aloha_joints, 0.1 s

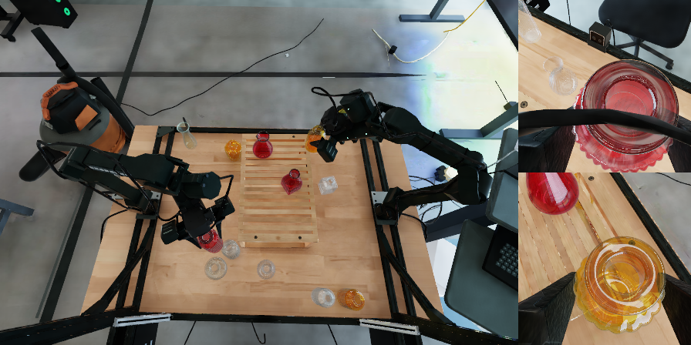R joints -33 74 75 -50 -6 -5, 180 -158 268, 30 62 -73, 90 -44 0, 58. L joints -10 80 82 -61 32 41, -155 158 270, -60 -32 -73, -47 88 0, 54. Camera -255 21 927, 42 1 -91, 2 -100 0
[-0.180, 1.400, 1.424, -1.058, 0.555, 0.716, 0.67, -0.580, 1.299, 1.317, -0.870, -0.101, -0.084, 0.73]

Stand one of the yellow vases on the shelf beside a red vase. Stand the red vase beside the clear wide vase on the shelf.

[-0.166, 1.421, 1.462, -1.052, 0.532, 0.673, 0.49, -0.568, 1.324, 1.342, -0.872, -0.109, -0.093, 0.56]
